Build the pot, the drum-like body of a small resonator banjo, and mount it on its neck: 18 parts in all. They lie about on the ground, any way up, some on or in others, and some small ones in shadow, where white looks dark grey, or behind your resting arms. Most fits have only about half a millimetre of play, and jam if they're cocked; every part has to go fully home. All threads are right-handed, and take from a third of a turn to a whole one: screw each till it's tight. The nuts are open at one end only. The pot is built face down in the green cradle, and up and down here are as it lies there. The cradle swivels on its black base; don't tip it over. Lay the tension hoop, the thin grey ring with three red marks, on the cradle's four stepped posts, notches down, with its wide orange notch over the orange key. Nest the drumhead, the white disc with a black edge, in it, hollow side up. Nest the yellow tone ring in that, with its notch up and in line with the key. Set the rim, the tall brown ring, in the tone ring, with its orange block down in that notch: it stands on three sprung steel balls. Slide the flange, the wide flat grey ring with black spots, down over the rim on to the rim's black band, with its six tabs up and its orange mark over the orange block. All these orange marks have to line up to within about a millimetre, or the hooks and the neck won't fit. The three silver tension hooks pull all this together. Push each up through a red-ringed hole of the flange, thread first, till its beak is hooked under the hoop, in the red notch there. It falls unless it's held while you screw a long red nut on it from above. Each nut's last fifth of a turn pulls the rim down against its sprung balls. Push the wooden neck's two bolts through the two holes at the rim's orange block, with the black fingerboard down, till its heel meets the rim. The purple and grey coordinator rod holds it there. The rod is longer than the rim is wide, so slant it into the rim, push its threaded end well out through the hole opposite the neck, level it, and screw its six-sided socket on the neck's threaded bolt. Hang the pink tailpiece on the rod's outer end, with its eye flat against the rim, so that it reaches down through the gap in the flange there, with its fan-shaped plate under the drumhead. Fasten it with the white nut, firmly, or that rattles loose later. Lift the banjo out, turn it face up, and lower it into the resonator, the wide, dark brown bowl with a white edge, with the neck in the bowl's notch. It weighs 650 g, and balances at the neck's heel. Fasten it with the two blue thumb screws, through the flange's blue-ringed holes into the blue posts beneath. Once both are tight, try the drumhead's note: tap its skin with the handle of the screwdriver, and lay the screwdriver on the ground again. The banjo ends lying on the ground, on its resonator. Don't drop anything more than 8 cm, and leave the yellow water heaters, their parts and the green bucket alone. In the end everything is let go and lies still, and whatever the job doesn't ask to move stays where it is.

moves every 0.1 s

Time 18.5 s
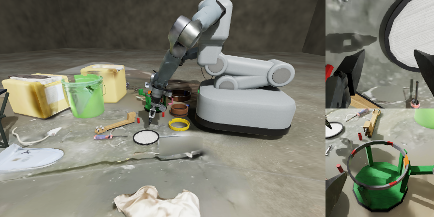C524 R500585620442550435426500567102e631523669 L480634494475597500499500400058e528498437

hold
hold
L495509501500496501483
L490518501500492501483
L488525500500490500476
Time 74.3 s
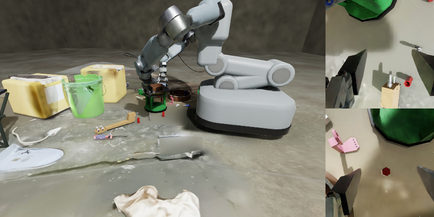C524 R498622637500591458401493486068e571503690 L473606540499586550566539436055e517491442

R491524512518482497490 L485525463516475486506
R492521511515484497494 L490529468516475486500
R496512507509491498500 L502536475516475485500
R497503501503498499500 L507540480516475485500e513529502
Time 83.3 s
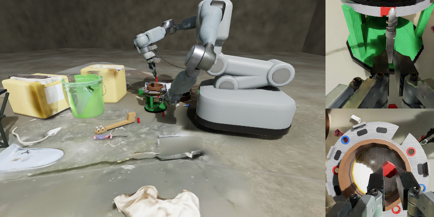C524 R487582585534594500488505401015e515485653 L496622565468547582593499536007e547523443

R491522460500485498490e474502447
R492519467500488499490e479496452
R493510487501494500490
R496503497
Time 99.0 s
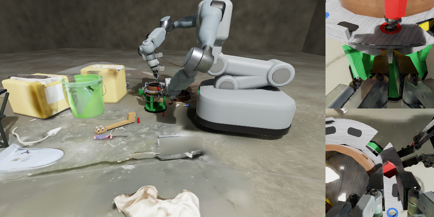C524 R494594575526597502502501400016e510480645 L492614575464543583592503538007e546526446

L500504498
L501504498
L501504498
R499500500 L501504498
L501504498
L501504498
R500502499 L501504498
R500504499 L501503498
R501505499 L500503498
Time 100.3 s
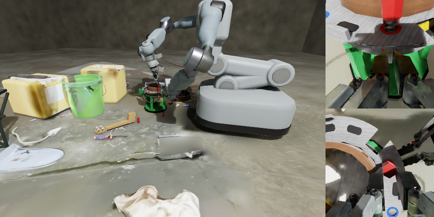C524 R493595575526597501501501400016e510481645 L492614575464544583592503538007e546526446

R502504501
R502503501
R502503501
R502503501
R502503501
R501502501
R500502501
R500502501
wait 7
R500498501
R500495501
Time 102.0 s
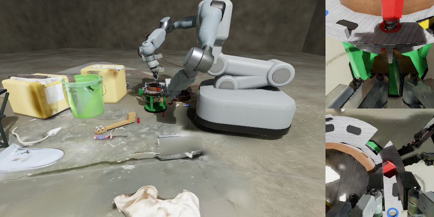C524 R493595575526597502502501400016e510481644 L492615575465544583592503538007e546526446

R500493501
R500492500
R500494500 L499502498
R499496499 L500504497
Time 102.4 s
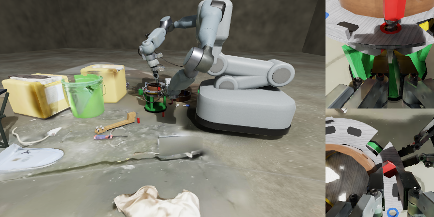C524 R494594575526597502502502400016e510480645 L492614575465543583592503538007e546526446

R499497499 L500504498
R499497499 L500504498
R499497499 L500504498
R498497499 L500504498
R498497499 L500504498
R499498499 L500503498
R499498499 L500503498
R499498499 L500502498
R499498499 L500502498
R499498499 L501502498
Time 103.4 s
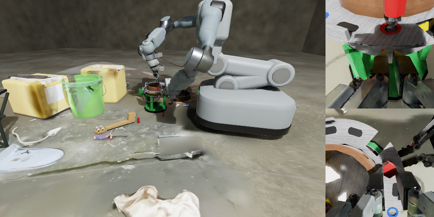C524 R493594575526597502502501400016e510480645 L492614575465543583592503538007e546526446

L501502498
L501502499
L500502499
L500502498
L501502498
L501502499
L500502499
R499500500 L500502498
L501502498
L501502498
R500503500 L501502499
R500505500 L501502499
R500507500 L500502498
R501507500 L500502498
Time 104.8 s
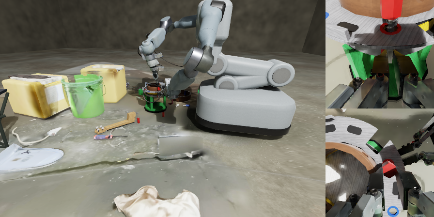C524 R493594575526597502501501400016e510481645 L492614575465543583592503538007e546526446

R501507500 L501502498
R501508500
R501507500
R502505501
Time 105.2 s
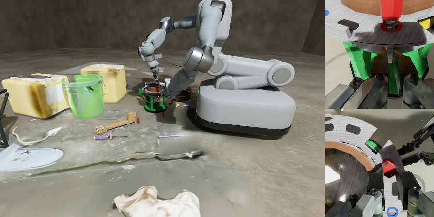C524 R493596574526597501501501400016e510482644 L492615574464544582592503538007e546526446

R502504502 L501498501
R501504502 L501498501
R501504502 L501498501
R501504502 L500498501
R501504502 L500498501
R501504502 L500499501
R501504502 L500499502
R501504502 L500499501
R501504502 L500498501
R501504502 L500498501
R501504502 L500499502
R501501502 L500499502
R501498502 L500499501
R501495502
R501494502
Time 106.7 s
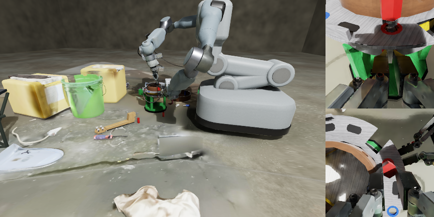C524 R493594575526597502502501400016e510481645 L492614575464543583592503538007e546526446

R501496501
L500503499
L500503499
L500502499
L499502499
L499502499
L500502499
L500502499
L500502499
L500502499
L500502499
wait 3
R500500499
R501500499
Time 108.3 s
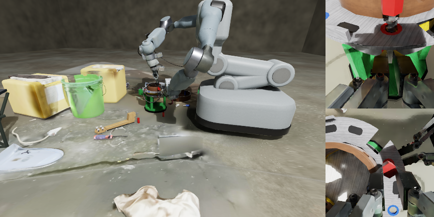C524 R493594575526597502502501400016e510480645 L492614575465544583592503538007e546526446

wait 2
R500502499
R500504499
R500506499
R500507499
R500507500
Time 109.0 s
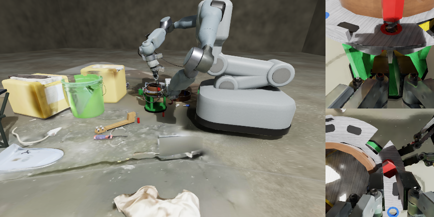C524 R493595575526597502501501400016e510481644 L492614575464544583592503538007e546526446

R500507500
R500505500
R500503501
R500502501
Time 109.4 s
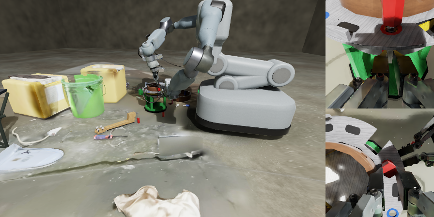C524 R493596574526597501501501400016e510482644 L492615575464544583592503538007e546526446

R500502501
R500502501
R500502501
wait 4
R500500500500508500506
R499500500500517500500
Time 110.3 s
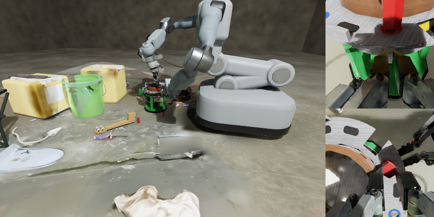C524 R493597574526597501498501400016e510482644 L492614575464544583592503538007e546526446

R499500500499523500500
R499499500498525500500
R499499500498525500500
R499499500499525500500
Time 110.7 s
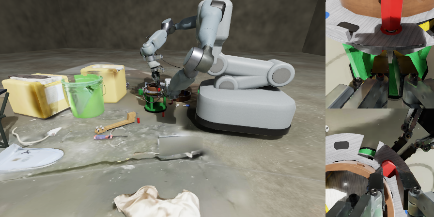C524 R493597574524596489460500408016e515484652 L492614575464544583592503538007e546526446

R499499500499525500500e514512521
R498499500499525501500e516514521
R499499500499525500500
R499499500499525500500
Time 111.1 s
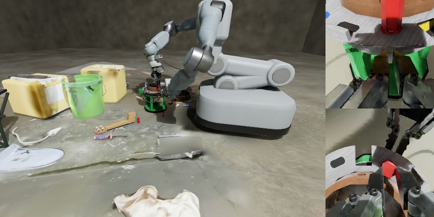C524 R493597574519596481430499428016e520489660 L492614575464544583592503538007e546526446

R498499500499525500500
R498499500499525501500
R498499500499525501500
R498499500499525500500
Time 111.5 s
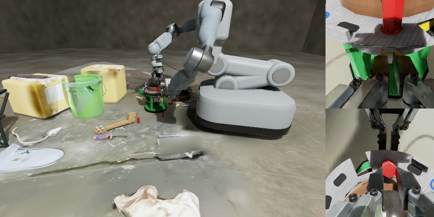C524 R493598574511596475409499457016e526492666 L492614575464544583592503538007e546526446

R498499500499525500500
R498499500500525501500e520519513
R498498500500523501500
R499498500499521500500
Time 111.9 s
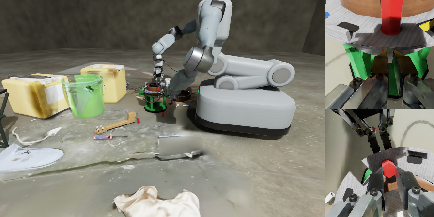C524 R493598574502596472400500492016e530494670 L492615575464544583592503538007e546526446

R498498501500519501500
R498498503501518502500
R498498503501519501500
R499498502500522500500e491476493
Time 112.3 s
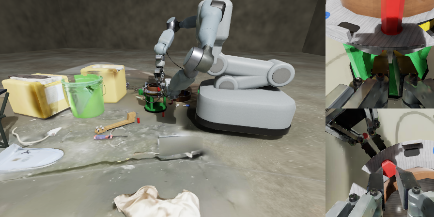C524 R493598574494596472402500522016e525480668 L492614575464544583592503538007e546526446

R498498502501523501500e495486496
R498498502501523501500
R499499501500524501500
R499499500500525501500
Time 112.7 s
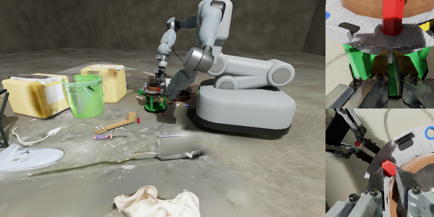C524 R493598575486596476413500550016e525480669 L492614575464544583592503538007e546526446

R499499500500524501500e500507498
R498499500499524501500e495500494
R498498501500524501500
R499498500500524500500
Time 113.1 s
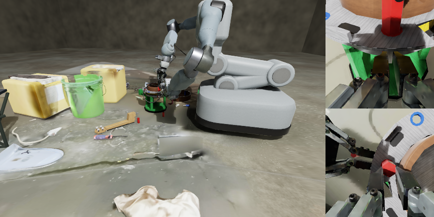C524 R493598575477596483440500580016e524485667 L492614575464544583592503538007e546526446

R498499500500524500500
R498499500500524500500e498515493
R499499500500525501500e498517492
R499499500500525501500
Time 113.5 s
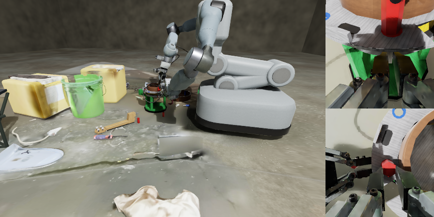C524 R493598575472596492472500596016e524491664 L492614575464543583592503538007e546526446

R499499500500525500500
R498499500499525500500
R498500500499525500500
R498500500500525500500
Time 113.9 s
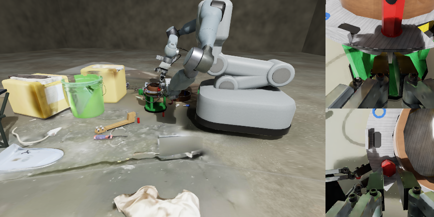C524 R493598575471596501507501600016e523499660 L492614575465543583592503538007e546526446

R498500499500525500500
R499500499499525500500
R499500500499525500500e492504484
R499499500499525499500e489499483
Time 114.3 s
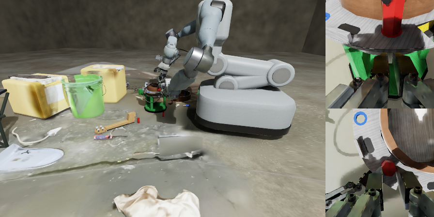C524 R493599574473596510542502591018e522504654 L492615575465544583592503538007e546526446

R498499500500525500506
R498499500500525500500
R498500500500523499500
R498500499499522499500e493499487
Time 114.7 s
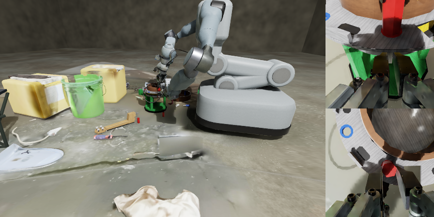C524 R493599574479596518570502571018e519505648 L492614575465544583592503538007e546526446

R498500499499513500500e494496492
R498499500500504500500
hold
hold
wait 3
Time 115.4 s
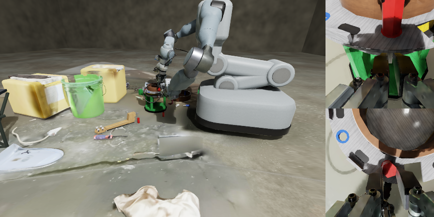C524 R493599574481596520576502565017e518505646 L492615575464544583592503538007e546526446

R499499499500500501514 L500500500500500500515
R499499499500500501509 L500500500500500500515
R500499499500499500506 L500500500500500500512
hold
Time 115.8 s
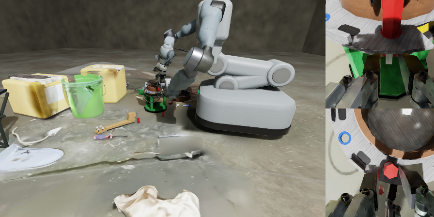C524 R492599574480596520576502565026e518504646 L492614575464543583592503538020e546526445

hold
R502500499
R502500499
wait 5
R501490500 L504495490
R501480499 L508489480
R502470496500499500500 L510487474
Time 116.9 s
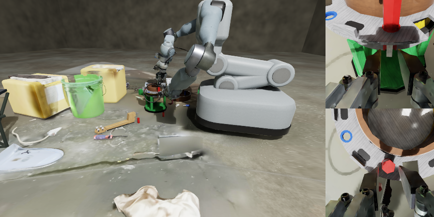C524 R494594574481596520575501566026e517501646 L494612570464544583592503538020e547522442

R504465495500497500500e485462497 L511485475
R502460496502486498500 L508490485
R499458498503476497500 L504496495
R498458499503471495508 L501498501
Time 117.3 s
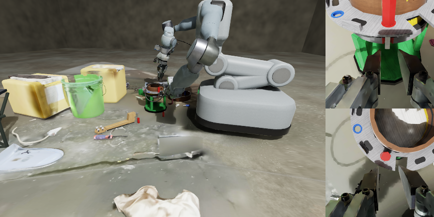C524 R495581572481596518561497579026e512488646 L496609565465544583593503538020e548517438

R497460500503470495508
R495464504503470495507
R495468507503469495500
R491478516502470495505
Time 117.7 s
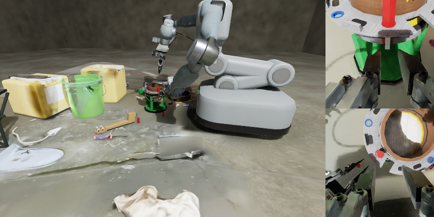C524 R494566574483598514514489598035e513475652 L496609565465544583592503538020e548517438

R488486522502470496505
R487493530503470496500e517469528
R487497533503469496500e519467526
R486498534503474498500
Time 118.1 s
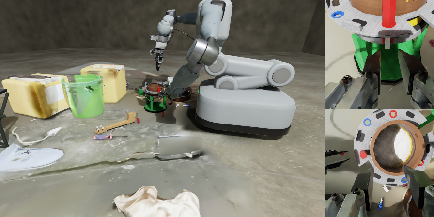C524 R490563583484598509472486595039e519465662 L496609565465544583592503538020e548517438

R488499529502479498500
R491500524502480498507e512450503
R490500524502481499507e508402475
R486497532505480500508
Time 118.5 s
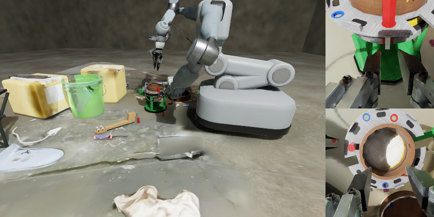C524 R487563591484599503441488579045e524443662 L496609565464544583592503538020e548517438

R485497537505480500500
R486498538505479499505e513447472
R487499536504477498500e512467484
R485498536504475498500
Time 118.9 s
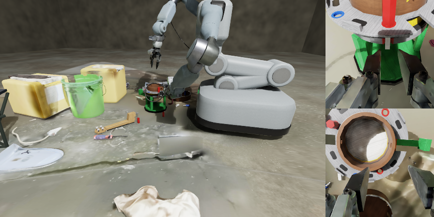C524 R482563603485599503416486553050e529423652 L496609565464544583592503538020e548517438

R485499535503474498500
R485500534502473499500
R485500534501472499500e506485491
R485500537502471499500e505487492
